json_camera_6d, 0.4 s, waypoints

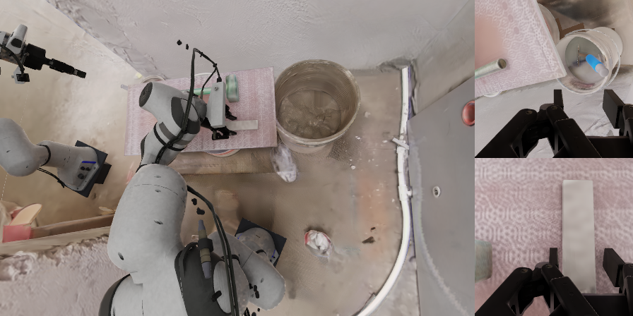R -15 -116 868, 64 13 76, -1 99 -16, 52. L -587 -315 910, 73 20 65, -60 -27 75, 48. Camera 1149, -20 -16 -97
{"right": {"position": [-0.015, -0.116, 0.868], "rotation": [0.772, -0.096, -0.629, -0.011, 0.986, -0.164], "gripper": 0.052}, "left": {"position": [-0.587, -0.315, 0.910], "rotation": [-0.327, 0.942, 0.074, -0.600, -0.268, 0.754], "gripper": 0.048}}

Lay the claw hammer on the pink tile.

{"right": {"position": [-0.027, -0.114, 0.853], "rotation": [0.775, -0.093, -0.625, -0.015, 0.986, -0.165], "gripper": 0.052}, "left": {"position": [-0.587, -0.315, 0.911], "rotation": [-0.326, 0.943, 0.073, -0.600, -0.266, 0.755], "gripper": 0.048}}
